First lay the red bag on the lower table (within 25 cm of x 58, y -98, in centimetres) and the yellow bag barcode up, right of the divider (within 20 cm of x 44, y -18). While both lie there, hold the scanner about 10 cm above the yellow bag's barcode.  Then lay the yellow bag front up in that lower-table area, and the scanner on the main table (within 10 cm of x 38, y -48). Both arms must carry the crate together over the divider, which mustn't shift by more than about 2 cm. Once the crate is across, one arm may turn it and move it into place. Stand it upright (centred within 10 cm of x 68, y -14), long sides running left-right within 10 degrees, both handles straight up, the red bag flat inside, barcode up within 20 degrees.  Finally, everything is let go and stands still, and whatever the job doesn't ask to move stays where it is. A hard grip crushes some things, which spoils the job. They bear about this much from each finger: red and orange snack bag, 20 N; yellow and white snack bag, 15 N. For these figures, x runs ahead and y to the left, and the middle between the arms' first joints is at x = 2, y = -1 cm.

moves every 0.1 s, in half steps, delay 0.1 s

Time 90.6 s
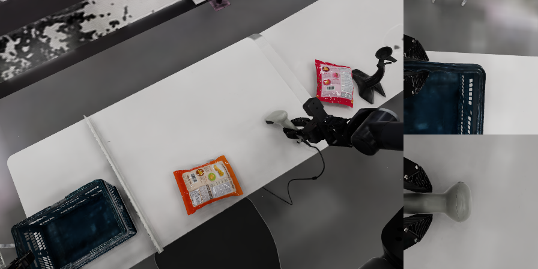C571 R583758345461584538571501571035e633630284 L363732231484592535587496550012e409622154

R507504499
R506504496
R506504496
R505502498
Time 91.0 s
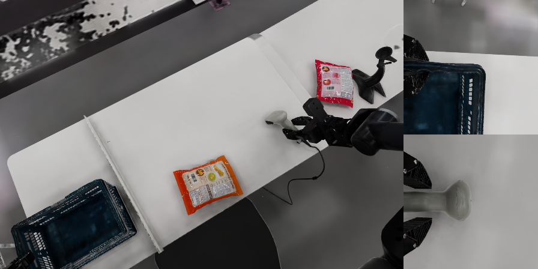C571 R583758345461584538571500571043e633630284 L363732231484592535587496550012e409622154

R505496498498500499514
R508490497500500500514
R511470490502500501510
R517454481
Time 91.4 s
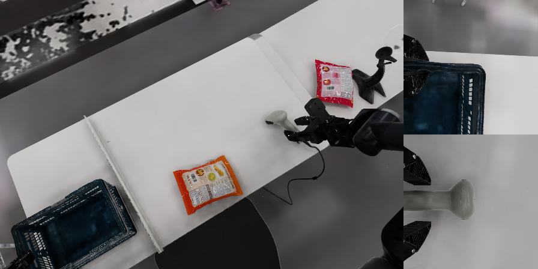C571 R585757344462584538571500571054e635628282 L363732231484592535587496550012e409622154

R516440483
R509430491
R502438496
R499446497501500503491
